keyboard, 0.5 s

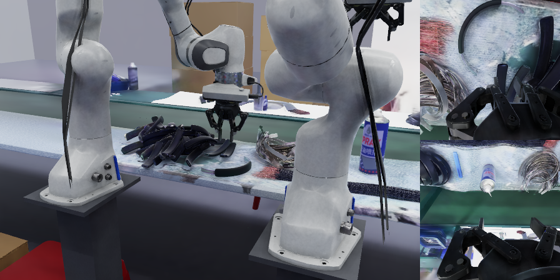R 417 59 1051, 20 89 42, -92 2 40, 88. L 50 374 1196, -3 100 1, -96 -4 29, 35. Camera 449, 0 30 95, 100 0 0

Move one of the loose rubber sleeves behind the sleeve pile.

L> a2 f32
